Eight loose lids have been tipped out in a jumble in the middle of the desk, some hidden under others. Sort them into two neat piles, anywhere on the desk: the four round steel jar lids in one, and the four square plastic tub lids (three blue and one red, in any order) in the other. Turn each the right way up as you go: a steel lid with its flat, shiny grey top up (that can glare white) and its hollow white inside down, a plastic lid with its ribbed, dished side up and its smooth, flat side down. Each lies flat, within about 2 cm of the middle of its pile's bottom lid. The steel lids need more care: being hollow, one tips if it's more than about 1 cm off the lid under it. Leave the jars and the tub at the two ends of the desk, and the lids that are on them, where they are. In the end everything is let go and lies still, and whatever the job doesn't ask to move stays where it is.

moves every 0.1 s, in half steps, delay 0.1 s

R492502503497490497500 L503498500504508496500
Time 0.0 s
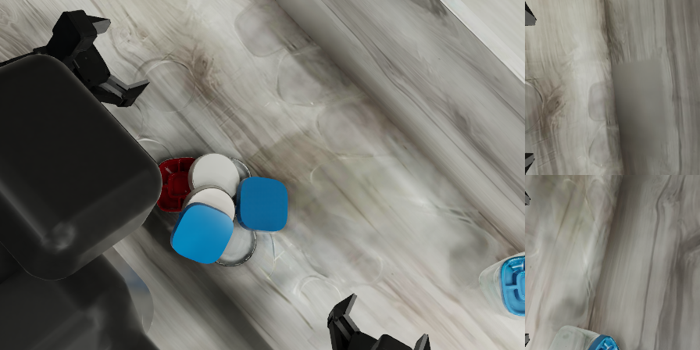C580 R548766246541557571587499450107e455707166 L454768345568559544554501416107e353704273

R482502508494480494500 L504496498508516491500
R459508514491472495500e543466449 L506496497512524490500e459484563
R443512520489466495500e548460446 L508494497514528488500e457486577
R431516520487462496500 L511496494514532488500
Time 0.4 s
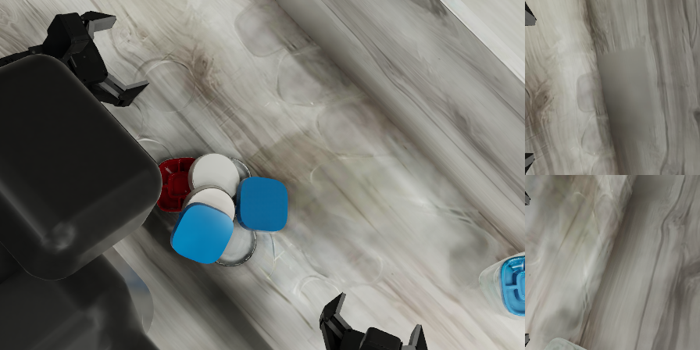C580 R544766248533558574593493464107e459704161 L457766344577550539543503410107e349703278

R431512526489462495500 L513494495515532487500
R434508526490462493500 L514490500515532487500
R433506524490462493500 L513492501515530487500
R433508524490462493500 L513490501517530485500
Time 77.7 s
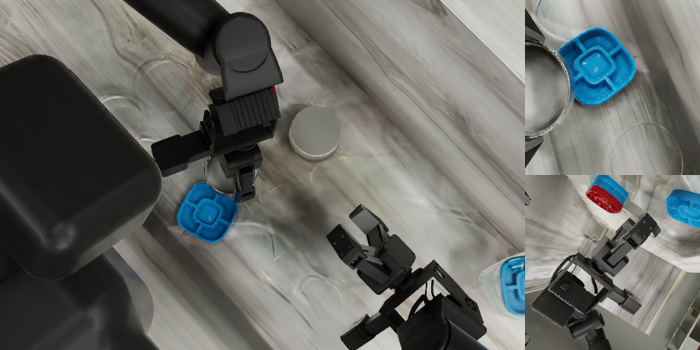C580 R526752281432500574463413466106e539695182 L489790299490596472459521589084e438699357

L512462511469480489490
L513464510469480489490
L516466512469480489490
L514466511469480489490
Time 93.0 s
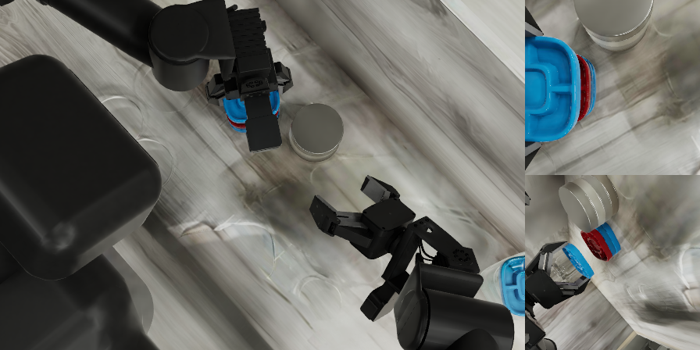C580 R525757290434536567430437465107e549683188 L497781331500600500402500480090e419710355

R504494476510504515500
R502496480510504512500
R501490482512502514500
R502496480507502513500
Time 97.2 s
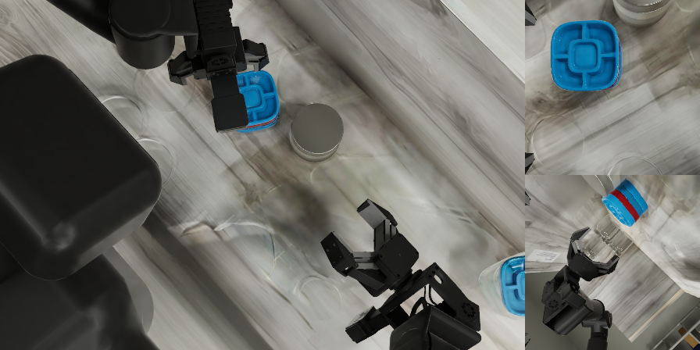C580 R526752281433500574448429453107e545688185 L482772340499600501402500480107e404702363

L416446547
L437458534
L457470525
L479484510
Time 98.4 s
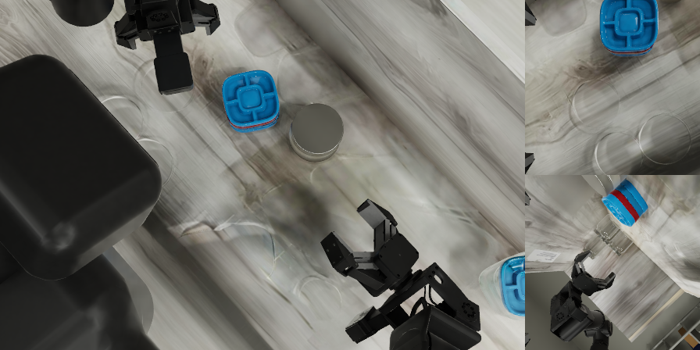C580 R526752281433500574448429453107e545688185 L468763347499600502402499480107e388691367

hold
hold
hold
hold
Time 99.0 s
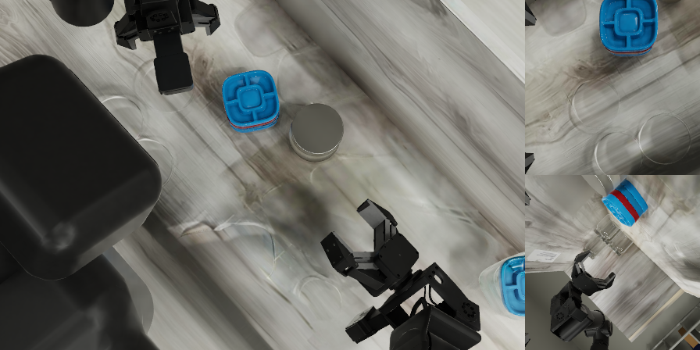C580 R526752281433500574448429453107e545688185 L468763347499600502402499480107e388692367

done
